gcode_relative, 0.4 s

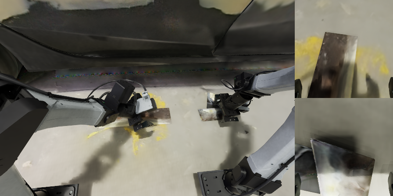R 298 -427 27, 1 4 -100, -100 -2 -1, 98. L 278 -45 112, 12 -72 -68, -99 -17 1, 98. Camera 57 2 670, 47 -8 -88, -8 -100 5

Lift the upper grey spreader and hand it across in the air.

T1 G91 G1 X0.3 Y0.2 Z-9.2 A0.0 B0.0 C0.2 S98.0
T2 G91 G1 X0.0 Y0.0 Z0.0 A0.0 B0.0 C0.0 S98.2
